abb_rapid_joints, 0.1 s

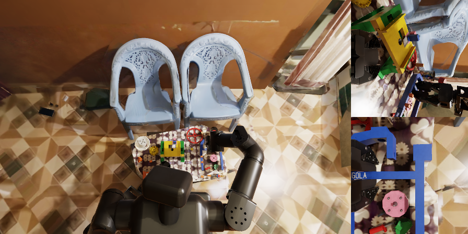R joints -90 -29 142 -85 129 -29 -20, 411 -249 51, 0 -1 -100, -100 -3 0, 14. L joints 24 25 -28 -90 5 -17 -6, 292 48 81, 73 -59 -35, -63 -78 1, 0. Camera 35 -27 1405, 43 2 -90, 2 -100 -1
T_ROB_R: MoveAbsJ [-90.2,-28.9,142.3,-85.3,128.8,-28.9,-20.4], vmax, fine, tool0;
T_ROB_R: g_MoveTo 14.1;
T_ROB_L: MoveAbsJ [23.9,25.3,-28.5,-90.1,5.0,-17.0,-6.4], vmax, fine, tool0;
T_ROB_L: g_MoveTo 0.0;

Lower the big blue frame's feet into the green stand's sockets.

T_ROB_R: MoveAbsJ [-93.8,-30.3,143.5,-90.4,131.2,-25.8,-23.3], vmax, fine, tool0;
T_ROB_R: g_MoveTo 0.0;
T_ROB_L: MoveAbsJ [23.2,28.5,-28.6,-90.8,0.7,-19.1,-7.1], vmax, fine, tool0;
T_ROB_L: g_MoveTo 11.5;
